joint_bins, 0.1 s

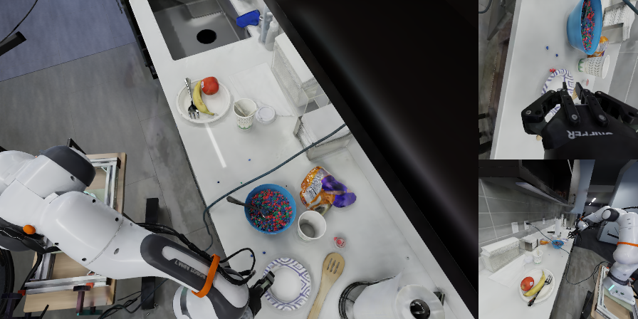R joints -36 26 0 -103 60 124 -22, 633 -280 99, 54 49 -69, 57 39 72, 25. Camera 553 -354 1067, 2 44 -90, 100 -7 -1

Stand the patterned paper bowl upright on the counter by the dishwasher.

124 129 128 128 133 129 122 72
